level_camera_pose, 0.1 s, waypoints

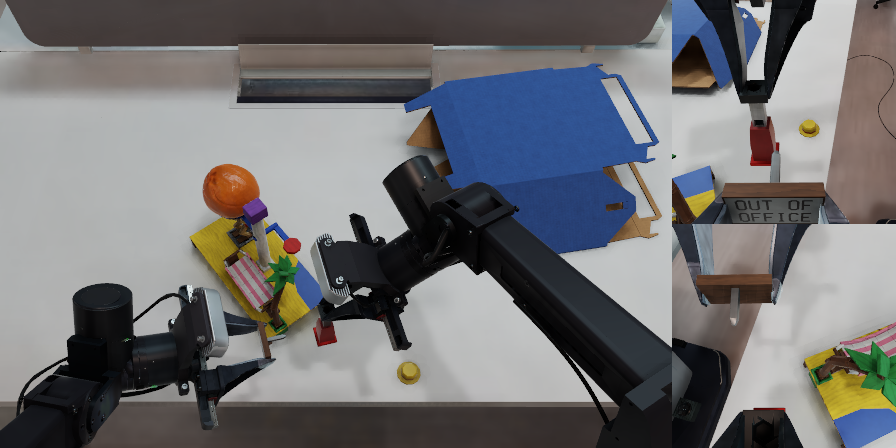R -10 696 319, -72 67 -17, -27 -4 96, 20. L -95 705 276, 91 31 27, 28 4 -96, 44. Camera 867, -1 85 53, 100 1 0
R498674330428567483473496596020 L476676319591531527528504404044

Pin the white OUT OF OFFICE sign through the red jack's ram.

R496671327427566482473496596000 L478677321590531529530503405000
